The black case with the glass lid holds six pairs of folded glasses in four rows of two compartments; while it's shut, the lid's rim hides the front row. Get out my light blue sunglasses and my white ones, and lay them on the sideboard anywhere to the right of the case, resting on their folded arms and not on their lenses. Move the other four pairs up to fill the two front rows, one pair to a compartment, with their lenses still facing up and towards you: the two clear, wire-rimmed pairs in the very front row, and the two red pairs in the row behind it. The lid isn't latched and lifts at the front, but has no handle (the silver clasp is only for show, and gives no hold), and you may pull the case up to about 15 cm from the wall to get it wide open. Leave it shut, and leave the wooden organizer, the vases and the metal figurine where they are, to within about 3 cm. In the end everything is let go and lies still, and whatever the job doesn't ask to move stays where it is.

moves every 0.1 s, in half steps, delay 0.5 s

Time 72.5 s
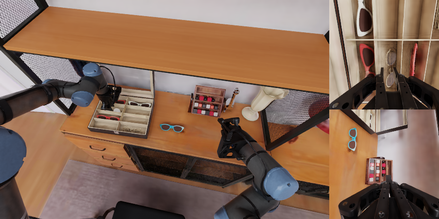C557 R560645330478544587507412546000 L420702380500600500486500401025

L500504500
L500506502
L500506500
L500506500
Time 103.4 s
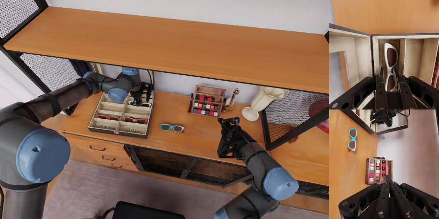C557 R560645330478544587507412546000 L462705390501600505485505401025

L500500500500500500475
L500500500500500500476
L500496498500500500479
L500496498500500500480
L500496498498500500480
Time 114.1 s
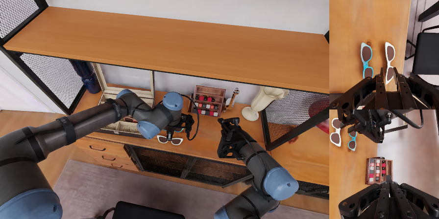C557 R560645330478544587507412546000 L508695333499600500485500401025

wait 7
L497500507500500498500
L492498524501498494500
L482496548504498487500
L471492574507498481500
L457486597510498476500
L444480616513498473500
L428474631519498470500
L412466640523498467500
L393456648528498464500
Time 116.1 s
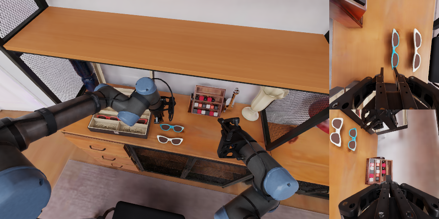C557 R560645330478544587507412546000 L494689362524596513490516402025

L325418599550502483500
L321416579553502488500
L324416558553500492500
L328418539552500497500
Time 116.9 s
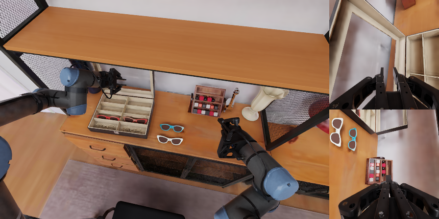C557 R560645330478544587507412546000 L437663404550564558500567426025

L414456487528498509500
L437470489522500508500
L462482493513500504500
L483492497506500501500
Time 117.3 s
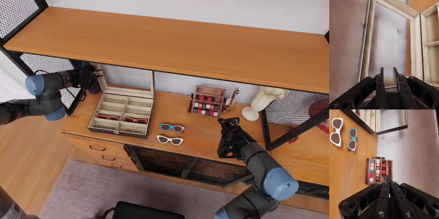C557 R560645330478544587507412546000 L409650406549545575498586449025

L496496499
hold
hold
hold
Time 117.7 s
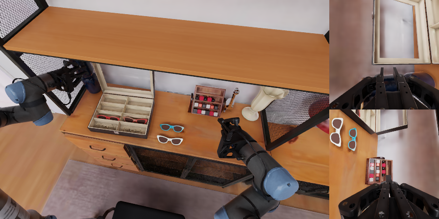C557 R560645330478544587507412546000 L396643404547536581495592462025

R496498509
R479494530
R455486563
R428482594504500499500
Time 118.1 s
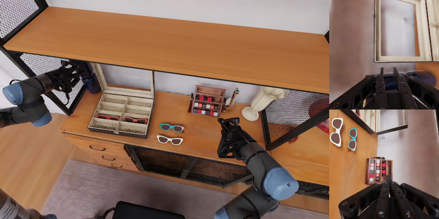C557 R559644331478544587507412546000 L396643404546535581495593463025

R406480619
R388484632506500499500
R373486641506500499500
R363492643506500499500
R359498640506500499500
R359504629
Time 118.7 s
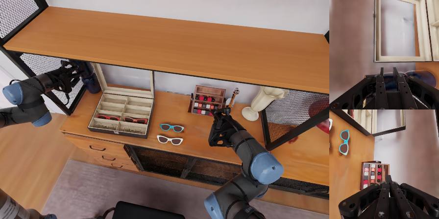C557 R549642346478542588506411545000 L396643404546535581495593463025

R365510616506500499500
R374514600
R389518583506500499500
R406518564
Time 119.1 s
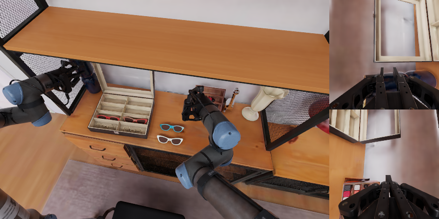C557 R525639372479539589506409541000 L396643404546535581495593463025

R431518545
R456512526
R480508512
R492502501
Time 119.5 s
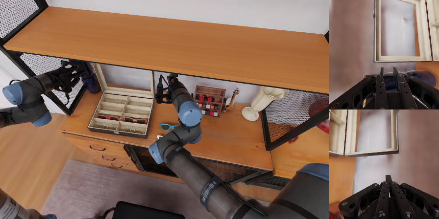C557 R502641391479537591506408539000 L396643404546535581495593463025

hold
hold
hold
hold
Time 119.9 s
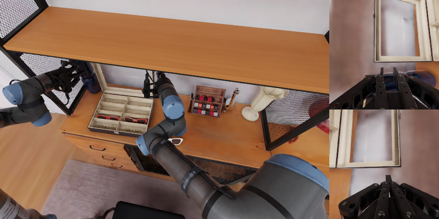C557 R493643397479536591505408538000 L396643404546535581495593463025

R499502506 L504502509500500500475
R498502513 L505504517500500500475
R497502517 L509504525500500500476
R501502518 L509504525500500500493
R501502518 L509504527
R501502518 L509504527
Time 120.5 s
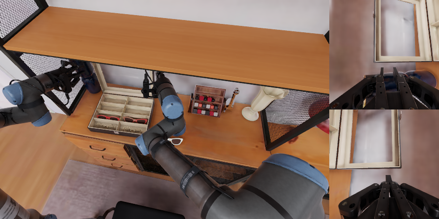C557 R492644397479536591505408538000 L396643404546535581495593463024

R499502516 L509504527
R499502516 L509502525
R500502512 L505502517
R500502512 L505502515
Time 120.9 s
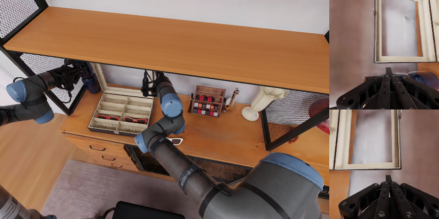C557 R492644400479536591505408538000 L398643409546535581495593463000

R502502512 L505504515
R500502512 L507502517
R502502512 L505502515
R500502512 L505502515
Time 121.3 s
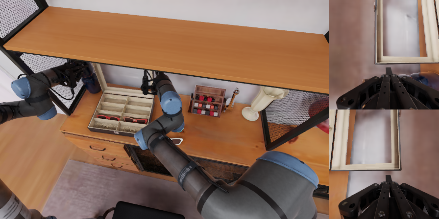C557 R491644403479536591505408538000 L399644413546535581495593463000

R501502514 L504504513
R500502512 L504504513
R502502512 L504504511
R502502510 L502502512
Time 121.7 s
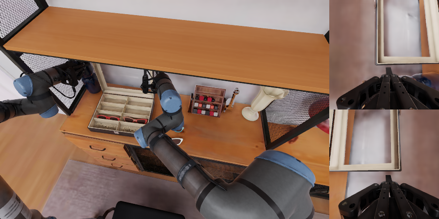C557 R491644404479536591505408538000 L400644416546535581495593463000

R502502510 L504502509
R501500508 L504502509
R501500508 L503502508
R501502508 L501502508
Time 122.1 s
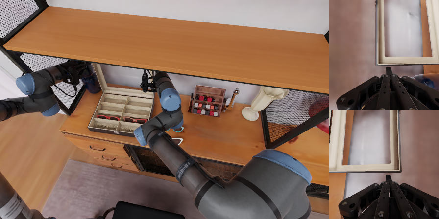C557 R491644406479536591505408538000 L400644418546535581495593463000

R501502508 L501502508
R501502506 L503502508
R501500506 L503502506
R501502506 L503502506
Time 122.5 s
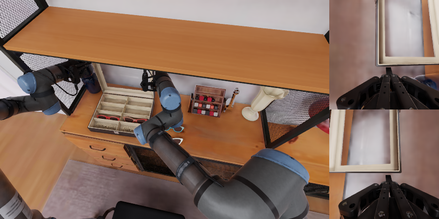C557 R491644407479536591505408538000 L400645420546535581495593463000

R501500506 L503502504
R499502504 L504500501
R496500503 L504500499
R496502503 L506500499
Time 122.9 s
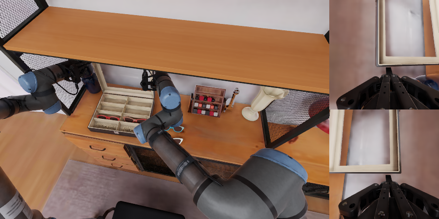C557 R490644408479536591505408538000 L401645421546535581495593463000

R494500501 L506500499
R494502501 L506500499
R494500501 L504500499
R494502501
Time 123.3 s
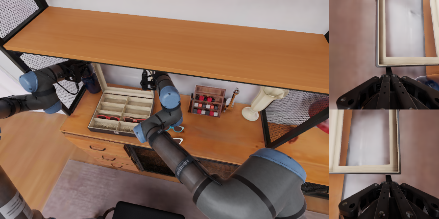C557 R490644409479536591505408538000 L401645421546535581495593463000

R494500499
R494500499
R494500499 L504500499
R494500499 L504500499
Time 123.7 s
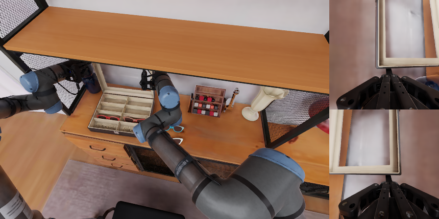C557 R490644409479536591505408538000 L402645421546535581495593463000

R494500499 L504500499
R494500499 L504500499
R494500499 L504500499
R494500499 L504500499
R494500499 L504500499
R494500499 L504500499
R494500499 L504500499
R494500499 L504500499
R494500499 L504500499
R494500487 L502498487
R491498475 L500496476
R490496465 L498494466
R491492471 L499494472
R491494471 L499494472
R490494469 L499494470498502500500
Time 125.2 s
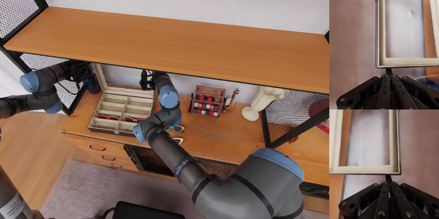C557 R490645408479536591505408538000 L401645420546535582495593463000

R490494465 L498494466
R490496467 L498496468
R490496467498498500500 L499498470498500500500
R490498465496498501500 L498498468
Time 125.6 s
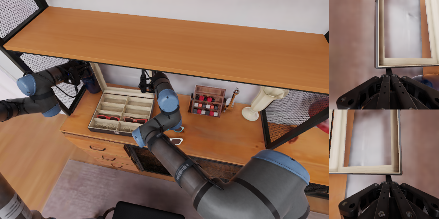C557 R489644404479536591505408538000 L401645416546535581495593463000

R489498463 L498500466496500501500
R490500467496500501500 L498500468
R490500467 L498500468496502501500
R490502467496500501500 L498502468
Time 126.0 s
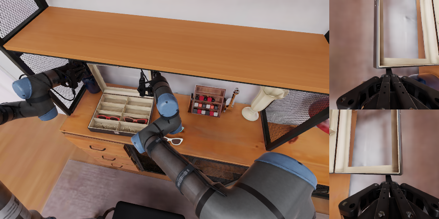C557 R488644398479536591505408538000 L400644410546536581495592461000

R490504465496498503500 L498502466496502501500
R490504467 L499504470
R490504467496498501500 L498504468496500501500
R490506467 L498506468496500501500
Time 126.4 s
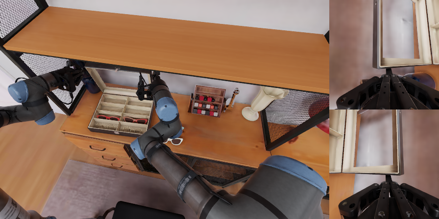C557 R487644392480539590506409541000 L399645404546539580494591459000

R490506465496500501500 L498508466
R490506467496498503500 L499508470496502501500
R490508467494498501500 L499508470
R490508469 L499508470496502501500
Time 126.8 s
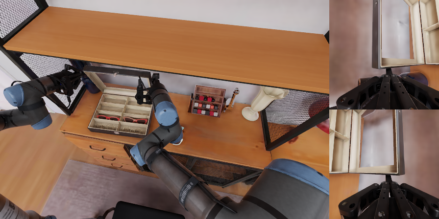C557 R486645386479541589506410543000 L398646398546541579494590457000

R490510467496500501500 L498510468496500501500
R490510469 L499510470
R490512469496500501500 L497510470496500501500
R490512469 L497512472
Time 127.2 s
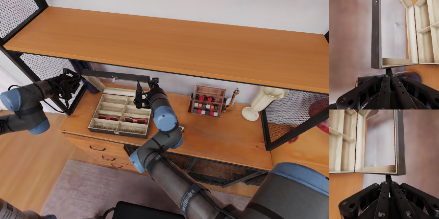C557 R486647381479543588506411545000 L398648393546543578494589455000

R490512467496498501500 L497512470496502501500
R490510469 L499512472
R491512471496498503500 L499512472496502501500
R491512471496498503500 L499514472
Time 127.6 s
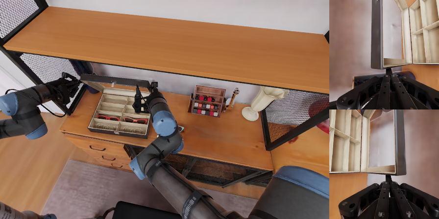C557 R485649375479545587507412547000 L397650387545545577493588453000

R490514469494498501500 L499514472496500499500
R490514469 L499516472496500499500
R491514471496500501500 L497516472
R491516471 L497518472496502501500
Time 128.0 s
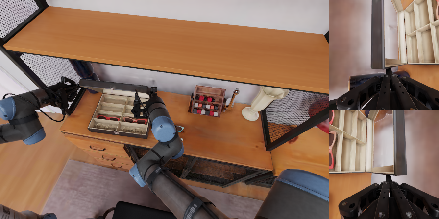C557 R484652371479546586507413548000 L396652383545546576493587452000

R491516471496500503500 L497518474
R491518473 L499518474496502501500
R491518473496498503500 L499518474
R491518473 L499520474496500501500
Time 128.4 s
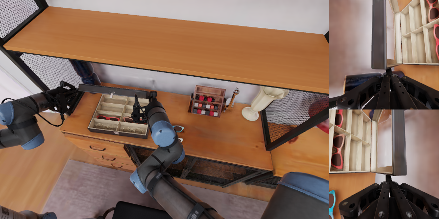C557 R483655365479549585507414551000 L395656377545548575493586449000

R491520473496498501500 L500520476
R491520475 L498520476496500501500
R491520475496500501500 L498522478
R491520475496500501500 L498524478496502501500
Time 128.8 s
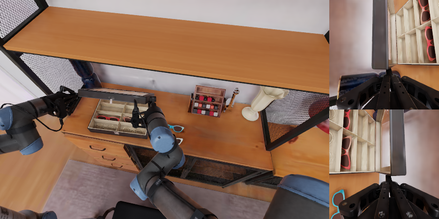C557 R483658361479550584508415552000 L395659373545550574492585447000

R492522477494500501500 L500524478496502501500
R492522477 L500526478
R492522479 L500524480496500501500
R492522479498498502500 L498524480
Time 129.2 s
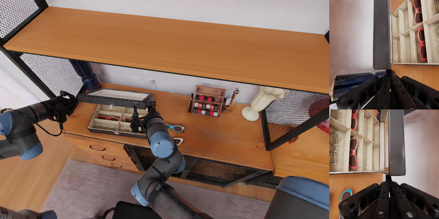C557 R482663357478552583508416554000 L394663369545552573492583445000

R492524481 L498528480
R492528479 L498530480
R492528481 L499530484
R492530481 L499530484
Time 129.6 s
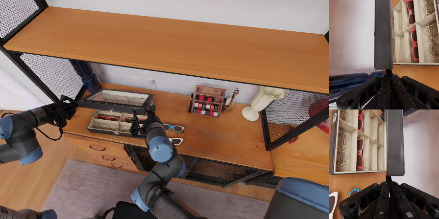C557 R482667353479554582508418556000 L394667365545553572492582444000

R493530483 L499528484
R493530483 L501530484
R493530485 L501530486
R493530485 L501530486
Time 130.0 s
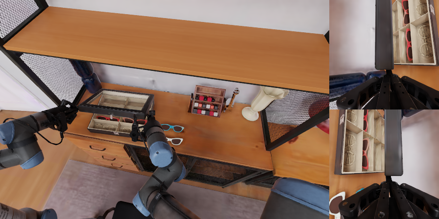C557 R481671350478554581508418557000 L393672362545554571492582443000

R493530485 L499530486
R493530485 L500530488
R494532487 L500532490
R494532489 L500532490
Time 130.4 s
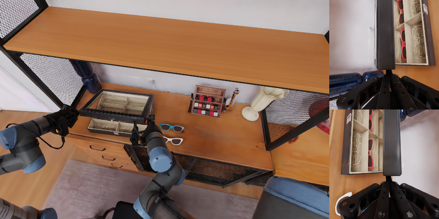C557 R481677348478554581508418557000 L393677360544554572492582443000

R494532489 L500532490
R494532489 L500532490
R495522493 L501520494
R495520495 L501520494
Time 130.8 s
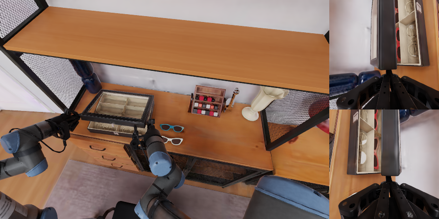C557 R480682345478554581508418557000 L392683357544554571492582443000

R495520495 L501520496
R495522493 L501522496
R495520495 L501518496
R497520494 L501518496
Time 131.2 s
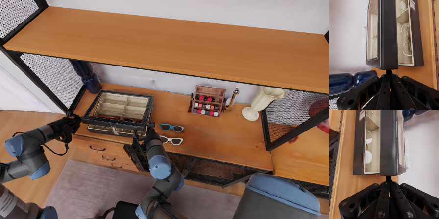C557 R480687344478554581508418557000 L392688356544554571492582443000

R497516496 L501516496
R497516496 L502514498
R497514496 L502514498
R497514496 L502512498
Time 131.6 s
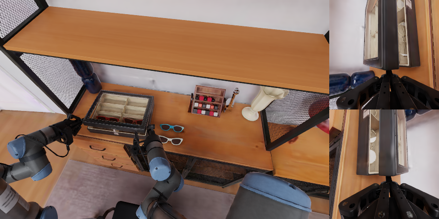C557 R480690343478554581509418557000 L392691355544554571492582443000

R498512498 L502512498
R498512498 L500512500
R498512498 L500512500
R498510498 L500510500
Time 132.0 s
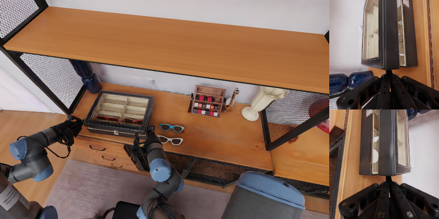C557 R480694343478554581508418557000 L392694355545554571492582443000

R498510498 L500510500
R498510498 L500510500
R498508500 L500508500
R498508500 L500506500
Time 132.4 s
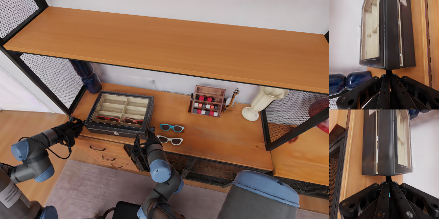C557 R480695343478554581508418557000 L392696355545554571492582443000

R498508500 L500506500
R498506500 L498508500
R498506500 L498508500
R498506500 L498506500
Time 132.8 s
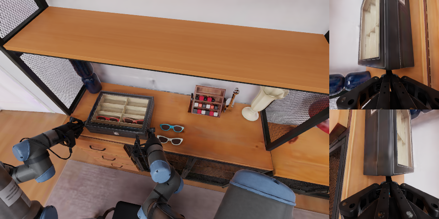C557 R480697342478554581508418557000 L392697355545554571492582443000

R498506500 L498504502
R500502500 L496502503
R502500500 L496502503
R504500499 L494500501
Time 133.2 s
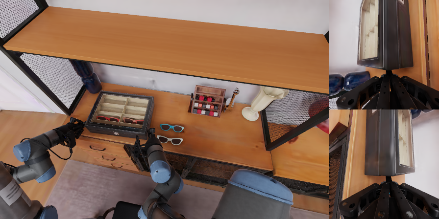C557 R480698342478554581508418557000 L392699355545554571492582443000

R506500499 L494500501
R506500501 L492500501
R508498501 L492500501
R508496501 L492500501
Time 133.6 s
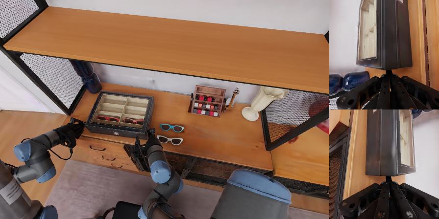C557 R480699342478554581508418557000 L392699355545554571492582443000

R506498501 L496500501
R502496502
hold
hold
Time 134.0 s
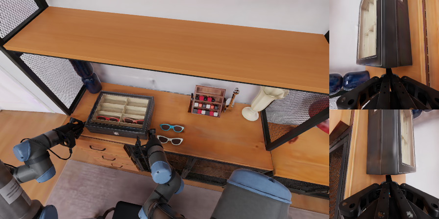C557 R481699342477554581508418557000 L391699355545554571492582443000

R501490496500500500540 L497490496500500500540
R501480492500500500540 L496482491500500500540
R502474487500500500540 L494474487500500500540
R499474486500500500540 L494474487500500500540
R499474486500500500540 L494474487500500500540
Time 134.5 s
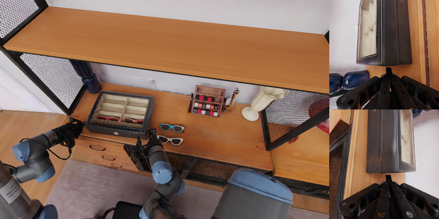C557 R481699342477554581508418557000 L390699355545554571492582443000

R499474486500500500540 L496474487500500500540
R499474486500500500537 L496476487500500500533
R499474486500500500524 L496474489500500500520
R499474486500500500512 L494476489500500500507
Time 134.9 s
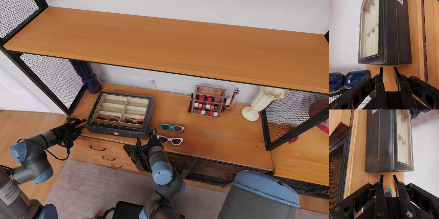C557 R482695340478554581508418557038 L390696353545554571492582443041

R499474486 L494474489
R499476486 L494474487
R499474486 L496474487
R501474486 L496474487
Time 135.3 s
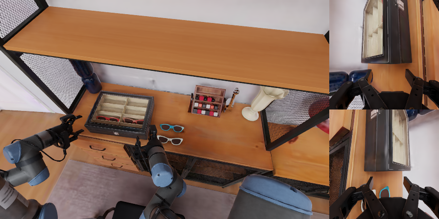C557 R482690337478554581508418557087 L389691350545554571492582443087

R501474486 L496476487
R499476486 L494474487
R499476486 L494476489
R499474484 L494474489
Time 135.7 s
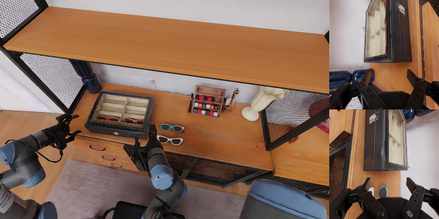C557 R482686335478554581508418557088 L388687348545554571492582443087

R501474486 L496476487
R500484490 L496484491
R499492496 L499492496
hold
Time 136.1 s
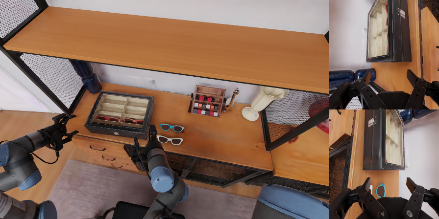C557 R482681332478554581508418557088 L387682346545554571492582443087

hold
hold
hold
hold
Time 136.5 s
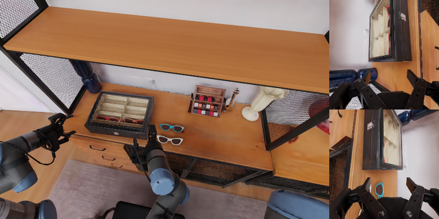C557 R482679331478554581508418557088 L387679344545554571492582443087

hold
hold
hold
hold
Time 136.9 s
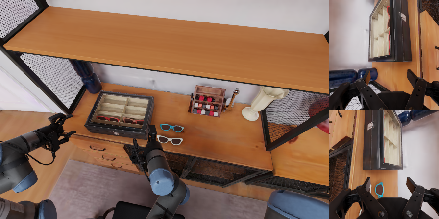C557 R482679331478554581508418557088 L387679344545554571492582443087

hold
hold
hold
hold
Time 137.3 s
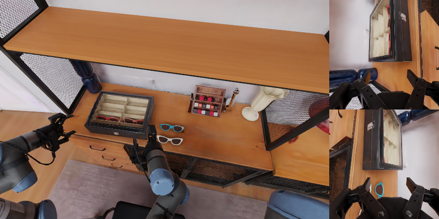C557 R482679331478554581508418557088 L387679344545554571492582443087

hold
hold
hold
hold
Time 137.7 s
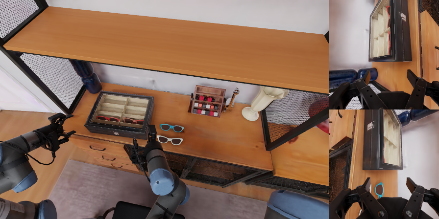C557 R482679331478554581508418557088 L387679344545554571492582443087

done
